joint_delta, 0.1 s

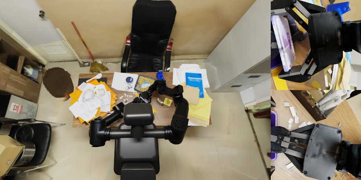R joints -60 -24 111 -55 -16 -27 53, 347 -76 24, -40 41 -82, 71 70 -1, 99. L joints -8 21 -56 -81 14 5 -11, 352 -79 25, 43 -78 -45, -87 -48 0, 0. Camera -36 10 1388, 35 0 -94, -2 -100 0

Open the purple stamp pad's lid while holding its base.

R494496499495497503507496 L500502500498500509501500
